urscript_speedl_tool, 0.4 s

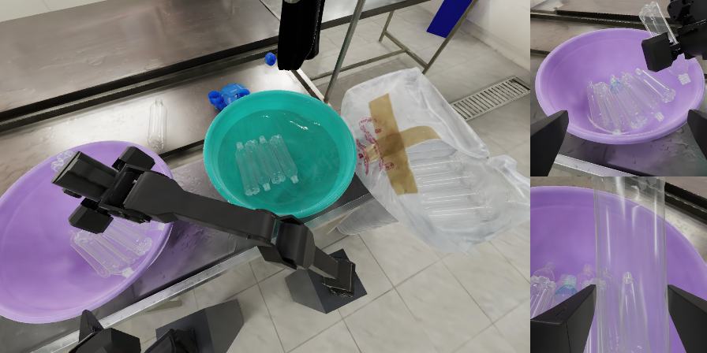R -367 442 220, -74 52 43, 44 -11 89, 48. L -276 342 -62, -57 44 69, 77 1 63, 86. Camera 716, 0 88 48, 100 0 0

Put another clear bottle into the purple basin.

speedl(in_tool([-0.175, -0.088, 0.141, -0.01, -0.34, -0.02]), a=5) # right
rq_move(132) # right
speedl(in_tool([0.000, 0.000, 0.000, 0.00, 0.00, 0.00]), a=5) # left
rq_move(0) # left
